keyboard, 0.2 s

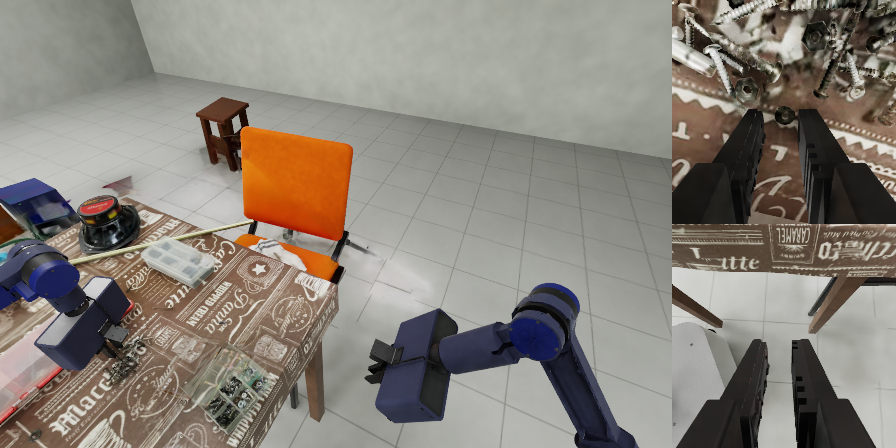R 69 546 249, -52 82 23, 40 0 92, 10. L -466 645 344, 0 100 0, -12 0 -99, 14. Base. Camera 657, 0 65 76, 100 -1 0

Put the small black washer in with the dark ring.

R> x1 L> x14
